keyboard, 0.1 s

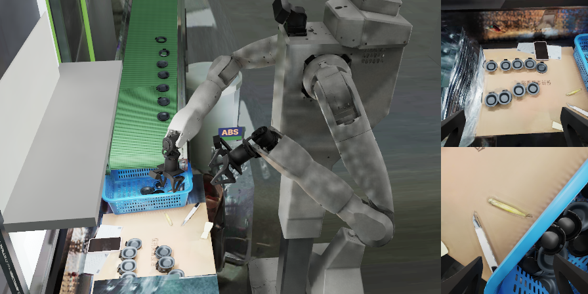R -220 1260 1541, -12 98 -16, -73 2 68, 67. L -24 944 1224, -79 61 -6, -7 1 100, 89. Base. Head -6 61. Camera 1418, 0 56 83, 100 0 0

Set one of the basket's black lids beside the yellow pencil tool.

R> a9 r3 w12 i1 e1 j1 x1
